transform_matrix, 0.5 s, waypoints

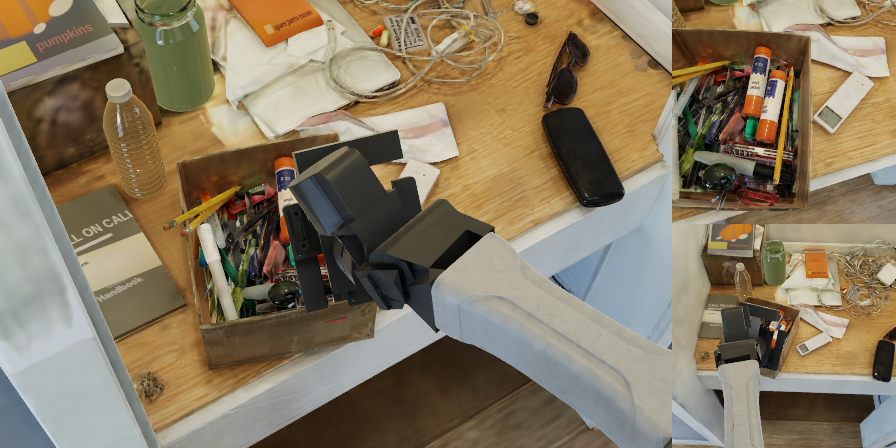R 467 95 171, 64 -17 -75, -21 -98 4, 74. Camera 72 322 940, 50 -25 -83, -45 -89 0
matrix: 0.742 -0.209 0.637 0.467 -0.129 -0.977 -0.171 0.095 0.658 0.045 -0.752 0.171; gripper: 0.074

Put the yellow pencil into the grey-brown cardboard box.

matrix: 0.724 -0.157 0.672 0.457 -0.103 -0.987 -0.119 0.103 0.682 0.017 -0.731 0.209
